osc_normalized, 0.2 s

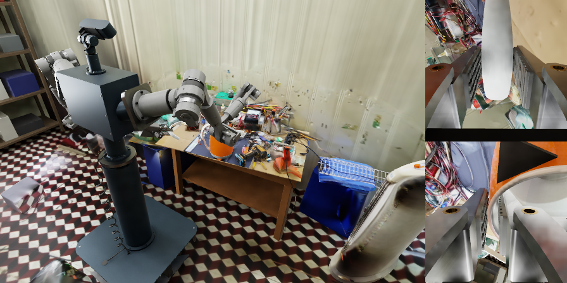R 580 -183 209, 19 49 -85, -91 -23 -33, 8. L 432 143 102, 85 -29 -44, -27 47 -84, 27. Camera -555 -860 910, 70 47 -54, 56 -83 0

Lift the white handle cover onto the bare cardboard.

[0.000, 0.000, 0.000, 0.000, 0.000, 0.000, 1.00, -0.002, 0.007, -0.061, 0.000, 0.000, 0.000, 0.58]
